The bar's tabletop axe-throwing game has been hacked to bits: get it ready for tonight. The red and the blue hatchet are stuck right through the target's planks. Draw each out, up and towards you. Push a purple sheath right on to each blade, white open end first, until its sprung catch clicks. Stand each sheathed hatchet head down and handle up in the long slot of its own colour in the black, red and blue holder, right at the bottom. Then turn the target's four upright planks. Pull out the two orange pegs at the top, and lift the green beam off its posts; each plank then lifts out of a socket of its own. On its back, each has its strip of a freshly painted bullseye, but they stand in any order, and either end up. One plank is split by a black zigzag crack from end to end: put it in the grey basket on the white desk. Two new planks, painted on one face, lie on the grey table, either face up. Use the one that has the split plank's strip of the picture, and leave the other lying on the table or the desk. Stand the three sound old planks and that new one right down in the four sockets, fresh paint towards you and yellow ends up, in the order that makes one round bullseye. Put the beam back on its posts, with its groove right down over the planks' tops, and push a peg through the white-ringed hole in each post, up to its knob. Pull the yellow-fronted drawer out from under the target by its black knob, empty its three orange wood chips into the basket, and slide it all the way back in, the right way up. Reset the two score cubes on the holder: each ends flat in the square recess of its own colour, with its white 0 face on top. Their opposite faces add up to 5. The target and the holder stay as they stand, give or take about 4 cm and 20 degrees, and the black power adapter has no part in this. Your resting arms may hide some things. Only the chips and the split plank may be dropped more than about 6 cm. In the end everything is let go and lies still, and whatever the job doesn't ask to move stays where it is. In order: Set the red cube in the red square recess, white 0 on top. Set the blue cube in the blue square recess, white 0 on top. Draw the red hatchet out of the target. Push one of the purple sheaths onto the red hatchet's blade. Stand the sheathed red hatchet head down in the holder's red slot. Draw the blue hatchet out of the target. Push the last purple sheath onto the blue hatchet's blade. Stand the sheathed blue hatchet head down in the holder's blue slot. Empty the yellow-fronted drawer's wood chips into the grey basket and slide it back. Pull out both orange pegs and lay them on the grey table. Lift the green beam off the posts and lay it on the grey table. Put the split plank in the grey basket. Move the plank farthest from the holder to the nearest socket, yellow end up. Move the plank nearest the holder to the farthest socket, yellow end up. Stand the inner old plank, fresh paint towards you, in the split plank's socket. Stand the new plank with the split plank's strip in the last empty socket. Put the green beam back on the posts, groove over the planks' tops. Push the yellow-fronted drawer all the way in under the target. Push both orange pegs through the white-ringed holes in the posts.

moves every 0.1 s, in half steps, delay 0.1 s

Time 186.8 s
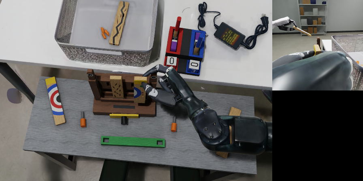C570 R511677324402499522522500598012e605656278 L409682305485557581502419558011e404680193

R505498524
R499498528
R497498525
R498498518
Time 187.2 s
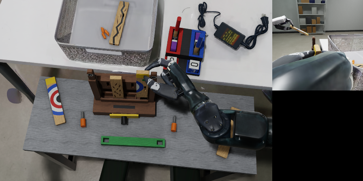C570 R513677330403501523523499597012e605655279 L409682305485557580502419558011e404680193

R495514507e495498505
R496526500e494508501
R496526498
R496522496
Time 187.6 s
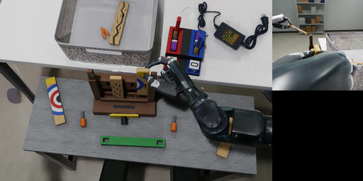C570 R513680331403501522522498597012e604656279 L409682305485557580502419558011e404680193

R498526498
R500528498
R500524498
R498520496
